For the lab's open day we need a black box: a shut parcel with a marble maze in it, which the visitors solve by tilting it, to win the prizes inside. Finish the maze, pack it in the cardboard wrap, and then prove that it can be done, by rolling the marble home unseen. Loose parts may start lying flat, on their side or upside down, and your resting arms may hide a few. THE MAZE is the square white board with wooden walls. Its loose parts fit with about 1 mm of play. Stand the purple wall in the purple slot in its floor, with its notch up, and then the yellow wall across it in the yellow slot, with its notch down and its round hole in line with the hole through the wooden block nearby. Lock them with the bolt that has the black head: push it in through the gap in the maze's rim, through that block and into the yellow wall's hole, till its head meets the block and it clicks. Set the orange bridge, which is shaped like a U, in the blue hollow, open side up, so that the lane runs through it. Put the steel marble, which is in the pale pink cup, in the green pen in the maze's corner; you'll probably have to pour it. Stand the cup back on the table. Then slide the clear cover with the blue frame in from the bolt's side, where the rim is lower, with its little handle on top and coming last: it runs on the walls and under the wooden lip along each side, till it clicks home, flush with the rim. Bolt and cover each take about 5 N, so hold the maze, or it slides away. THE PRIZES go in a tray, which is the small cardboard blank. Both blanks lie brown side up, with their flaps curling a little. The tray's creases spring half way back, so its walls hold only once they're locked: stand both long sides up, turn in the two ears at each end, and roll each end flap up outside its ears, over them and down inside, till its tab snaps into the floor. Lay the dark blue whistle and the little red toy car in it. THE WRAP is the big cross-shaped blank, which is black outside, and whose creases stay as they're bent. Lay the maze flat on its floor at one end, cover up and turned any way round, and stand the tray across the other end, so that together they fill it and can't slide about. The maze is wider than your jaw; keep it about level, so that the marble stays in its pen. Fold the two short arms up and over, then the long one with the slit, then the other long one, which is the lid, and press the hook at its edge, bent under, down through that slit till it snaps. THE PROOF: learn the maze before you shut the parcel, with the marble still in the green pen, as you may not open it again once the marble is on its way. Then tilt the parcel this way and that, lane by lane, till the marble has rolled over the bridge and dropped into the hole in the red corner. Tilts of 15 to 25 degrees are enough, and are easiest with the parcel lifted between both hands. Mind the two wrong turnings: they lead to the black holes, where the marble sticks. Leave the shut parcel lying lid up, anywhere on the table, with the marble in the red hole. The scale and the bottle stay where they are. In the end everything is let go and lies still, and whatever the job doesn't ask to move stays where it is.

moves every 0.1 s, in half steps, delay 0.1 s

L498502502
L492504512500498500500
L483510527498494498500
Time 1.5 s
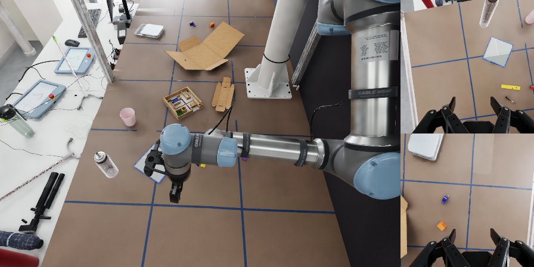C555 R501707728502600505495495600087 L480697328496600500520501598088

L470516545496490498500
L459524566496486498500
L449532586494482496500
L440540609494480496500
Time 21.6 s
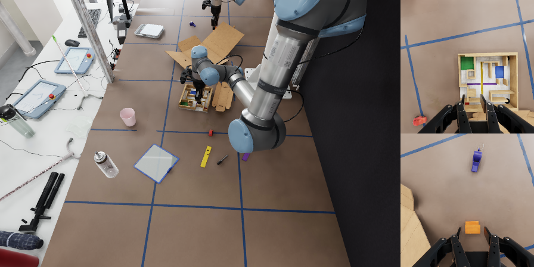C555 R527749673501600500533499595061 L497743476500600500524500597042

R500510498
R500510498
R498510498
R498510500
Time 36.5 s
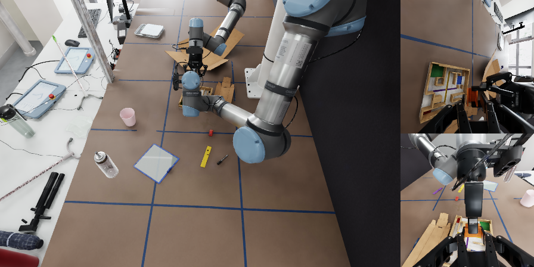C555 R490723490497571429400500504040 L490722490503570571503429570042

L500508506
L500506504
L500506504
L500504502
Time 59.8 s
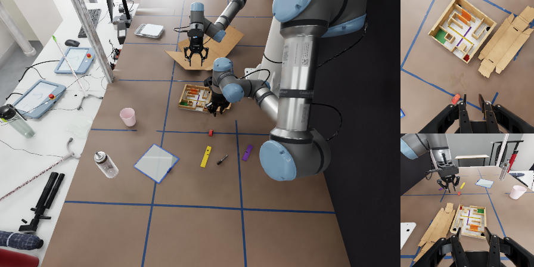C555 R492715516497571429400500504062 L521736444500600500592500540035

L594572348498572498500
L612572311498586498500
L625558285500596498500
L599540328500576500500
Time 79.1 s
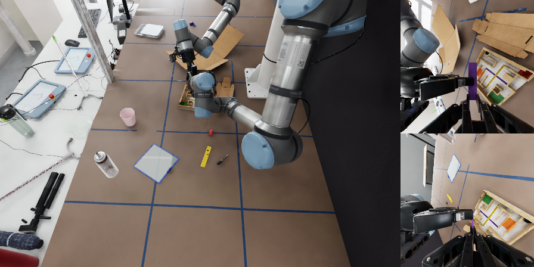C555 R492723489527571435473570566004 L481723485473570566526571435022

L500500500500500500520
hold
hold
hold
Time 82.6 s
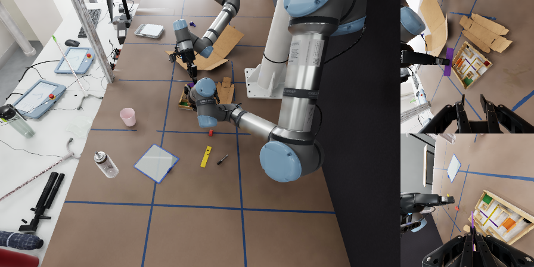C555 R492723489527571435473570566004 L483727454475584548548554431043

L538588208454432454500
L535562276465448465500
L561562221458432456500
L551544288469448467500
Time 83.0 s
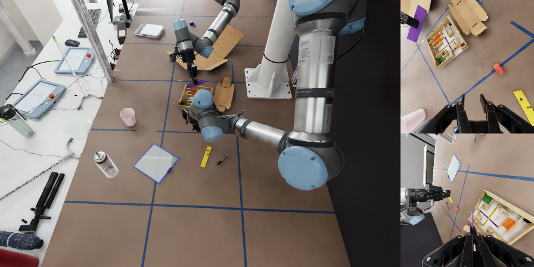C555 R492723489527571435473570566004 L486737422482595527572531438043

L574540255464436461500
L586532258464434463500
L572522311471448471500
L564514345477456477500
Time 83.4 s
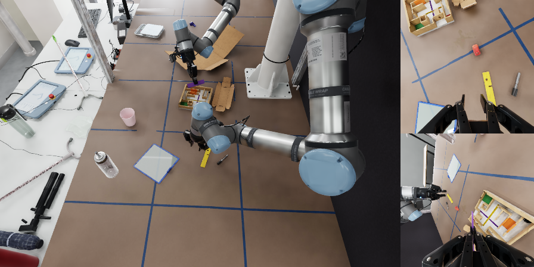C555 R492723489527571435473570566004 L493742394492599509589511455043

L542508404485472485500
L526504443492482490500
L515502469496490494500
L507502486498494498500
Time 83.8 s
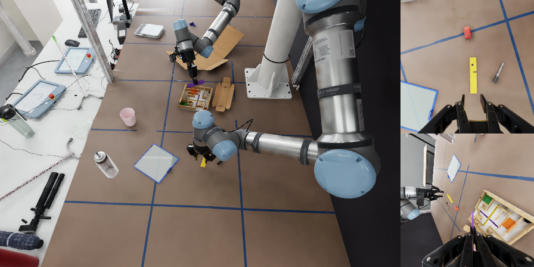C555 R492723489527571435473570566004 L499744379499600501595501468043

L504502492
L502502496
hold
hold
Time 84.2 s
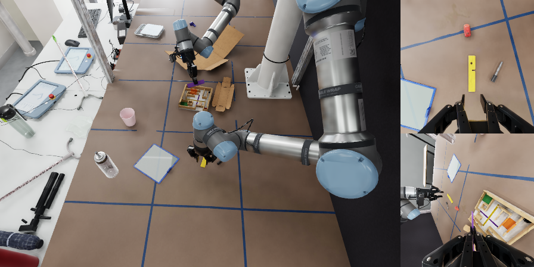C555 R492723489527571435473570566004 L500744378500600500595500470043

hold
R498502498500500502496
R496506492502496506496
R493514484505494514496
R491526474509488522496
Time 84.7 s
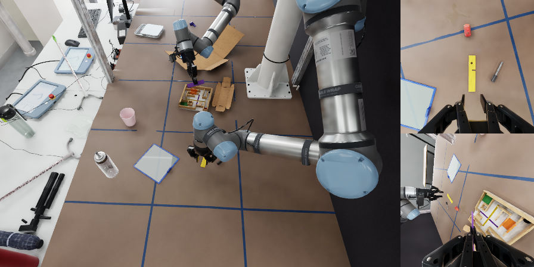C555 R491723489526572435472570566004 L500744378500600500595500470043

R489536466513482529496
R488544460520476537496
R488552458524470543496
R490558462530462547496
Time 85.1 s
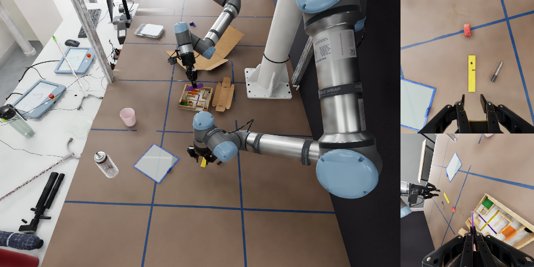C555 R490727485522577441461563567004 L500744378500600500595500470043

R495560468534454549496
R499560478538446550496
R506558488542440548496
R510552500546436546496
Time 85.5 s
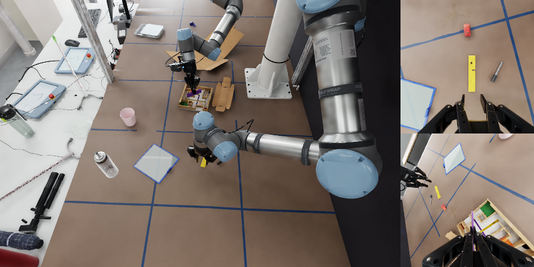C555 R489735481514588455438543565004 L500744378500600500595500470043

R514544509548432540496
R519536517550430536496
R521526523547432530496
R521518527545436524496
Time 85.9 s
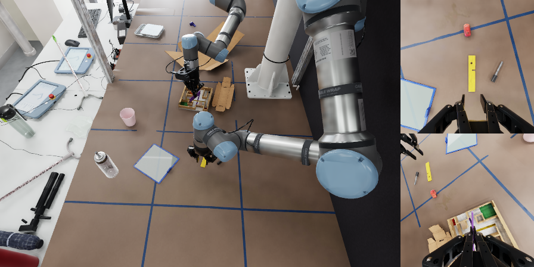C555 R491741482507597476416519551004 L500744378500600500595500470043

R521510527539442518496
R517504525533452513496
R513500519524464507496
R508498512516476505496
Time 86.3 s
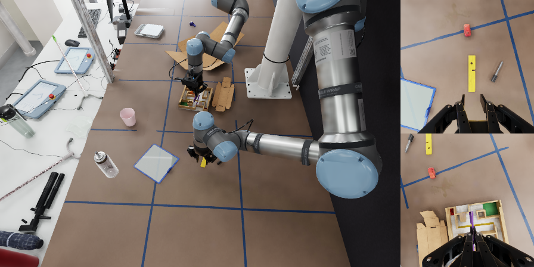C555 R493743485502600492406505533004 L500744378500600500595500470043

R506498506508486502496
R504498504504494502496
hold
hold
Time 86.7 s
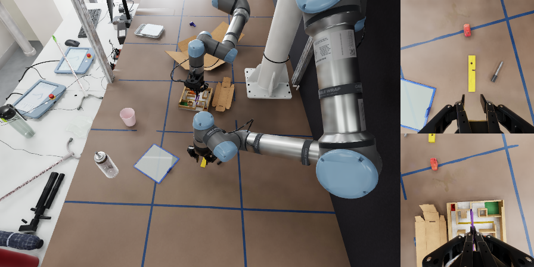C555 R494742486501600499403501524004 L500744378500600500595500470043

hold
hold
hold
hold
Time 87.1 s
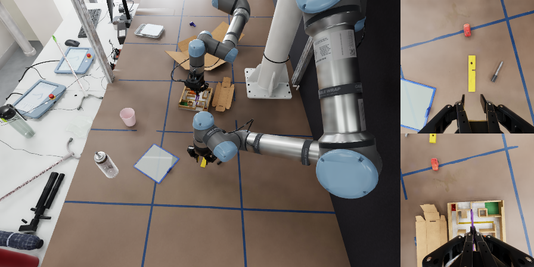C555 R494742486501600499403501524004 L500744378500600500595500470043

R498504502
R498504502
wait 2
R500504500
R500506500
R500506500
R500506500
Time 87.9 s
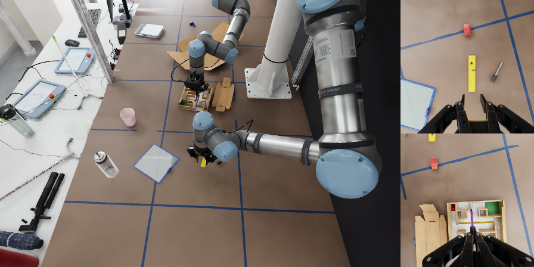C555 R494743486501600499403501524004 L500744378500600500595500470043

R502506498
R502506498
R502506498
R502506498
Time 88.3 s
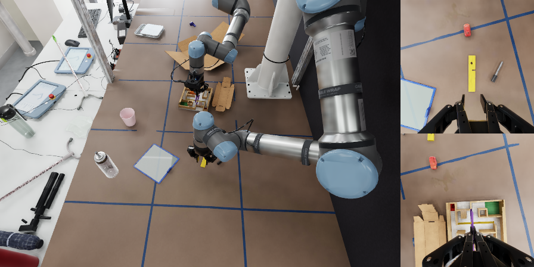C555 R494744486501600499403501524004 L500744378500600500595500470043

R502506498
R502506498
R502506498
R502504498
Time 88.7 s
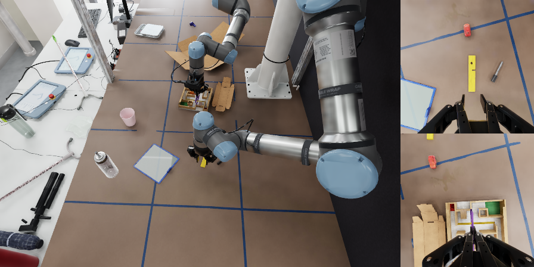C555 R494745486501600499403501524004 L500744378500600500595500470043

R502502498
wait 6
R500500498
R500502500
R500506500
R500508500
R500510500
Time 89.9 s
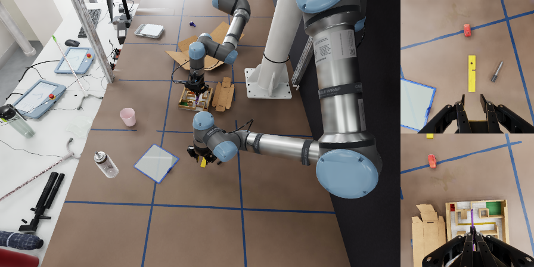C555 R494745486501600499403501524004 L500744378500600500595500470043

R500512500
R500512500
R500512500
R500512498502498500496
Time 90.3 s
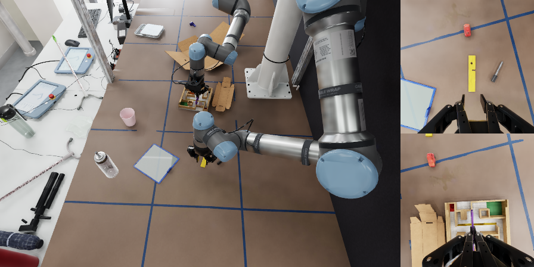C555 R494747486501600499403501524004 L500744378500600500595500470043

R500512496
R498512496500496500496
R498512494
R498510496
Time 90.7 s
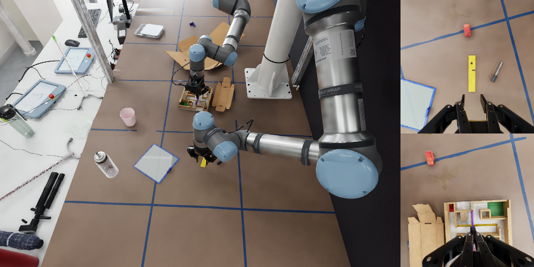C555 R494748486501600500403501523004 L500744378500600500595500470043

R500508496
R500508498
R500508498
R500506498
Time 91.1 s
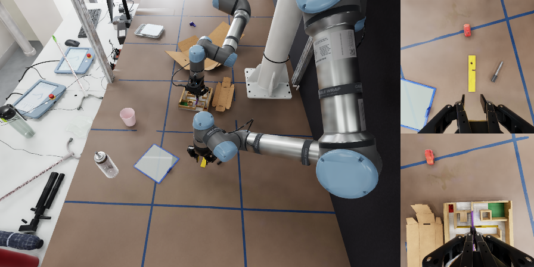C555 R494749486501600499403501522004 L500744378500600500595500470043

R500506498
R500506498
R500506498
R500506498
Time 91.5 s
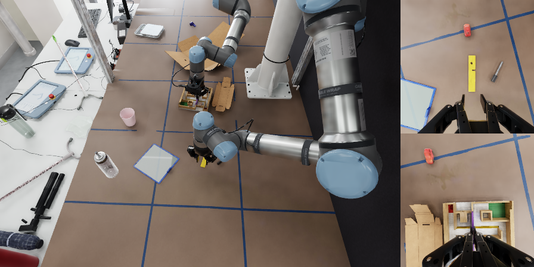C555 R494750486501600499403501522004 L500744378500600500595500470043

R500506498
R500508498
R500508498
R500506500
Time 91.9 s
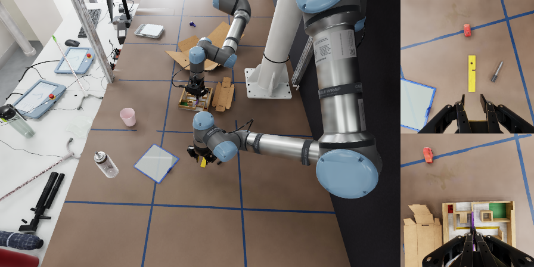C555 R494751486501600499403501522004 L500744378500600500595500470043

R500506500
R500506500
R500508500
R500506500
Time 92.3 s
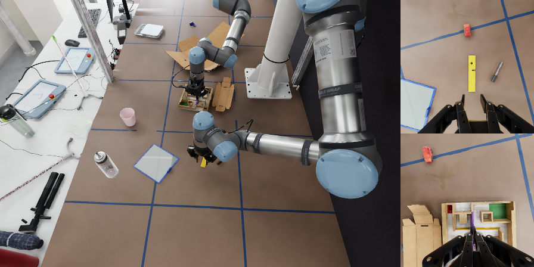C555 R494752486501600499402501522004 L500744378500600500595500470043

R500504500
hold
hold
hold
R500502500500498500514
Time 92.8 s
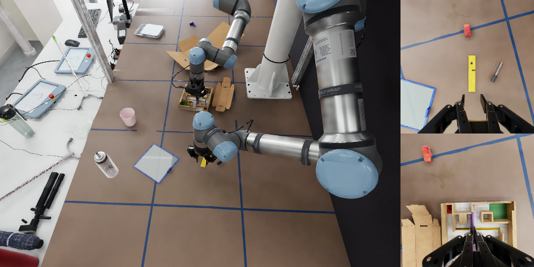C555 R494752486501600499402501522004 L500744378500600500595500470043

R500502500500498500508
R500502500500498500508
R500502500500500500508
R500502500500500500505
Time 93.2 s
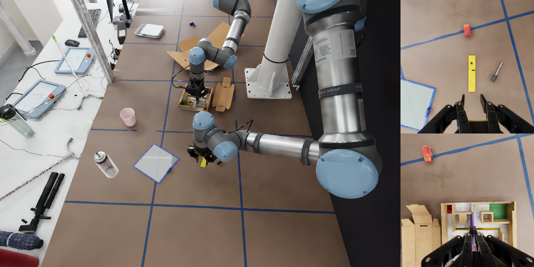C555 R494752486501600499402501522011 L500744378500600500595500470043

hold
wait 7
R500486500
R500474500
R500464500
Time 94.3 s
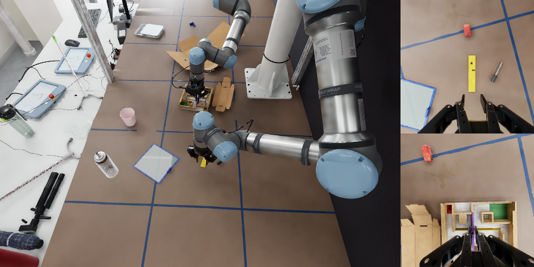C555 R494752486501600499402501522011 L500744378500600500595500470043

R500456502
R498454504
R496460508
R496472506
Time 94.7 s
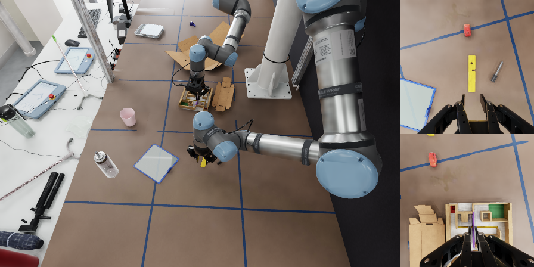C555 R495747485501600499402501522011 L500744378500600500595500470043

R496484506
R496492506
R496498506
R496500506
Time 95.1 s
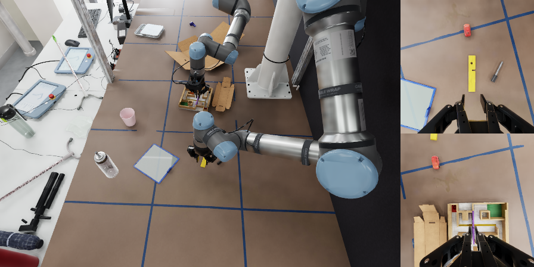C555 R495744485501600499402501522011 L500744378500600500595500470043

R496500506
R496500506
R498500504
hold
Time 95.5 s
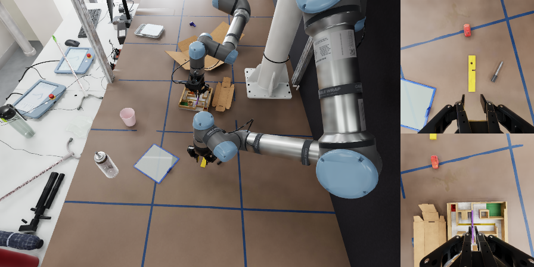C555 R494744486501600499402501522011 L500744378500600500595500470043

hold
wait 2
L500508502500500500493
L502516502500502500493
L502524502500502500493
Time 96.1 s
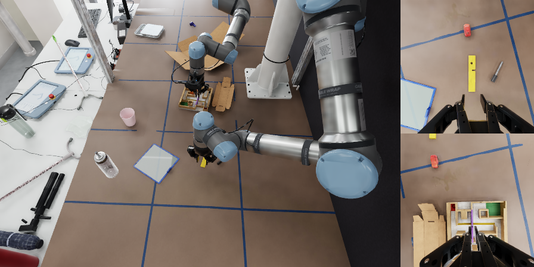C555 R494744486501600499402501522011 L500744378500600500595500470043

L502528504
L502528504
L502526504
L500524504
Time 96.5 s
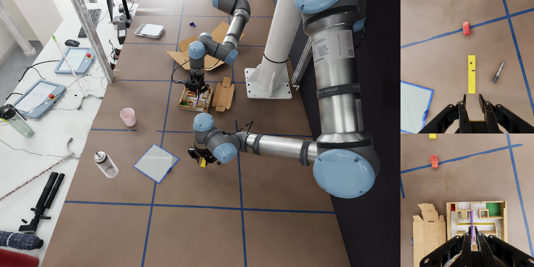C555 R494744486501600499402501522011 L500747378500600500595500469036

L500522504
L500520504
L500518504
L500514502
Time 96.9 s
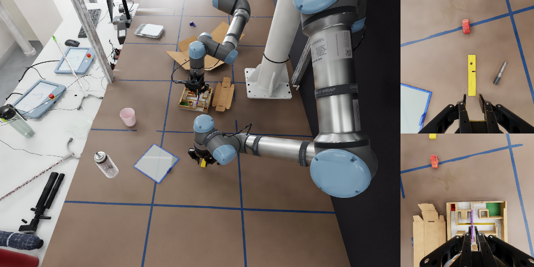C555 R494744486501600499402501522011 L500749379500600500595500469036

L500514502
L500512502
L500512502
L500512502
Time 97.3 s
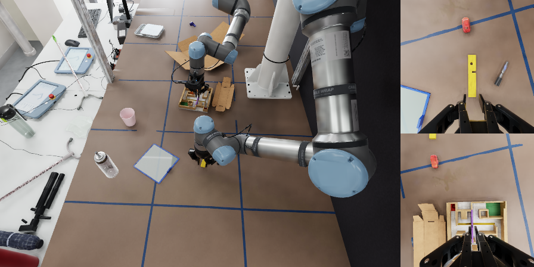C555 R494744486501600499402501522011 L501751379500600500595500469036

L500512502
L500510502
L500510502
L500510502
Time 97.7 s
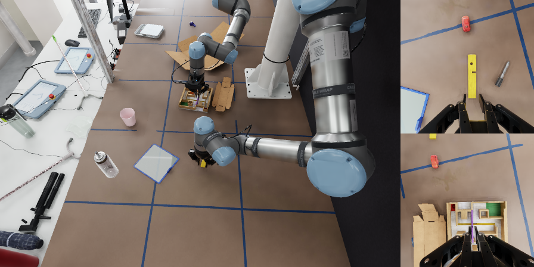C555 R494744486501600499402501522011 L501752379500600500595500469036

L500510500
L500510500
L500510500
L500508502
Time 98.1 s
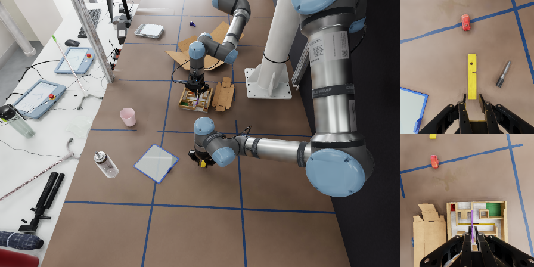C555 R494744486501600499402501522011 L501753379500600500595500469036

L500508502
L500508502
L500508502
L500506502
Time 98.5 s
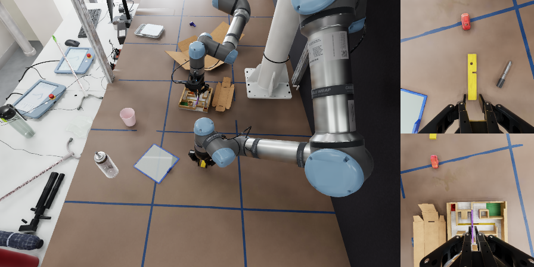C555 R494744486501600499402501522011 L501754379500600500595500469036

L498504502
L498504502
hold
hold
hold
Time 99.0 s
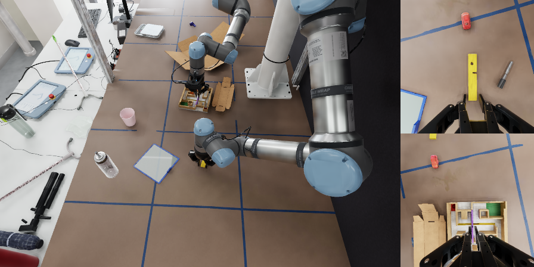C555 R494744486501600499402501522011 L501755379500600500595500469036

hold
hold
L500498500500500500464
L502498498500500500464
L502498498500500500464
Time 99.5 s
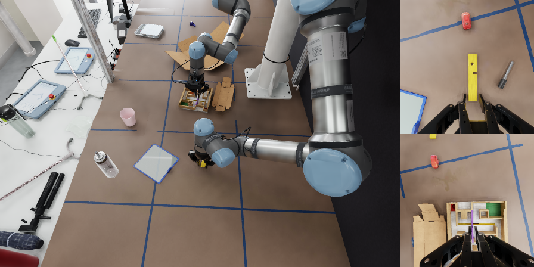C555 R494744486501600499402501522011 L500755379500600500595500469036

L502498498
L500500498500500500474
L500500498500500500479
L500500500500500500479
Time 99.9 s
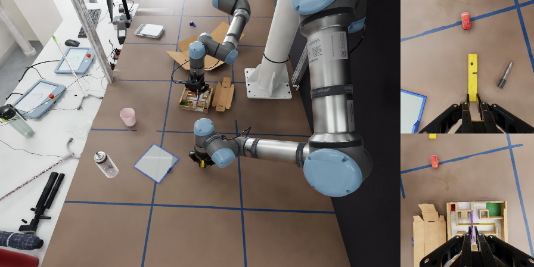C555 R494744486501600499402501522011 L501755379500600500595500469021

L500500500500500500479
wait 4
L500488500
L500476500
L500464500
L500456500
L500452500
L500462500
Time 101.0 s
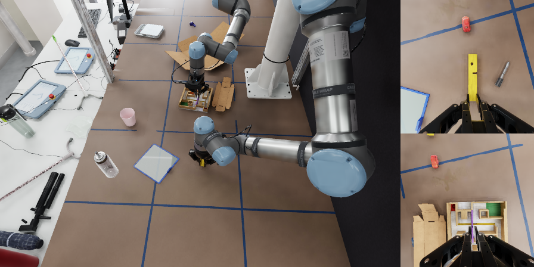C555 R494744486501600499402501522011 L501751379500600500595500469021

L500474500
L500486500
L500494500
hold
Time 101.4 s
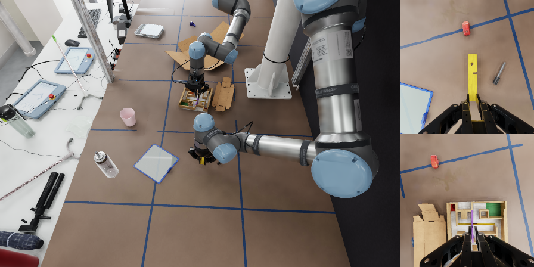C555 R494744486501600499402501522011 L500747379500600500595500469021

hold
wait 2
R498500498500502498500
R496500496496508498500
R490498492490516496500
